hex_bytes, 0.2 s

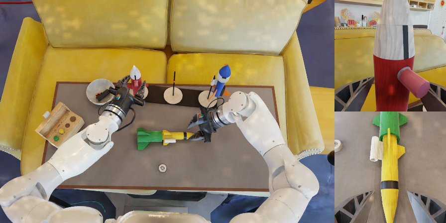R 121 1206 445, -60 80 -6, -6 4 100, 44. L -102 1083 620, 42 12 90, 91 0 -42, 54. Camera 1459, 2 91 41, 100 -2 0

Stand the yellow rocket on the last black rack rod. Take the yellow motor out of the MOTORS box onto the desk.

80080080080080080075F8008008008008008004D1
